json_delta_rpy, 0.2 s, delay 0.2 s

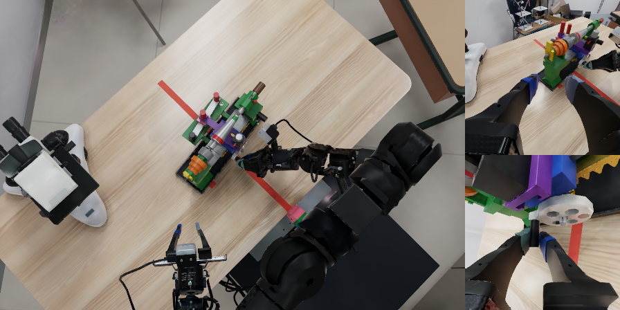R 264 18 77, 65 61 -45, 17 -70 -70, 10. L 219 237 218, 75 -61 -25, -64 -77 0, 33. Camera 67 239 1402, 17 -16 -97, -69 -72 0

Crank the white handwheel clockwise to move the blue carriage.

{"right": {"position": {"x": 0.4, "y": -4.9, "z": 9.2}, "grip": 0.04}}
